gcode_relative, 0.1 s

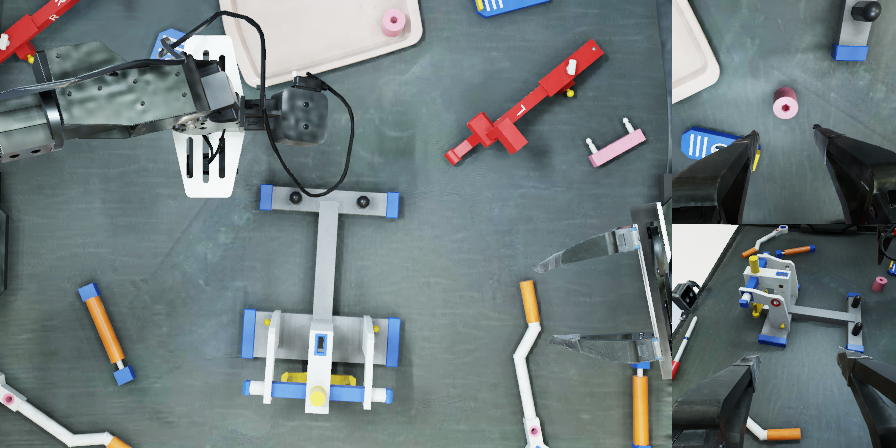R -46 -206 185, -17 91 -39, 98 17 -1, 58. L 128 123 80, 1 0 -100, -100 -1 -1, 42. Camera 3 6 871, 3 -2 -100, 0 -100 2

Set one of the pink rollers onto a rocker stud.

T1 G91 G1 X0.0 Y0.0 Z0.0 A0.0 B0.0 C0.0 S59.2
T2 G91 G1 X0.2 Y0.2 Z0.5 A0.0 B0.0 C0.0 S41.7
